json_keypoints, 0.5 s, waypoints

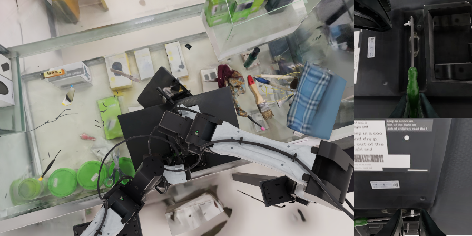R 213 -21 77, 2 -1 -100, 5 -100 1, 18. L 181 62 60, 37 -58 -73, -90 -4 -43, 10. Camera 154 48 842, 18 -4 -98, -22 -98 0
{"right": {"points": [210.4, -20.7, 196.6, 212.3, -2.6, 76.5, 214.3, -40.3, 76.8]}, "left": {"points": [137.0, 131.0, 147.3, 167.7, 61.2, 53.4, 195.1, 62.3, 66.5]}}

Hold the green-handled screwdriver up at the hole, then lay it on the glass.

{"right": {"points": [210.0, -21.5, 197.5, 211.0, -3.2, 77.4, 213.2, -41.7, 77.7]}, "left": {"points": [133.9, 131.0, 147.5, 169.6, 61.9, 55.6, 187.6, 62.7, 64.2]}}
